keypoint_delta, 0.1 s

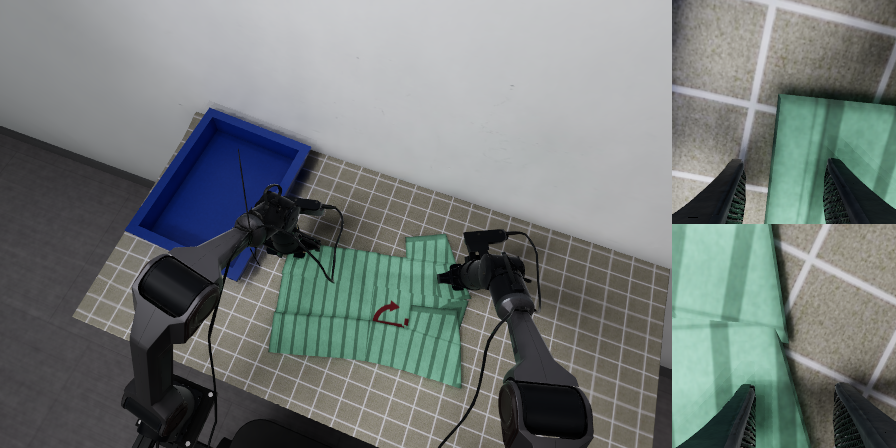R 282 939 274, -2 97 23, 100 0 9, 32. L -105 939 331, 0 100 -1, 99 0 -14, 32. Camera 953, 0 92 39, 100 0 0

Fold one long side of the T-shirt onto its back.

R498510498530501500467501494 L500507499467500505531500496
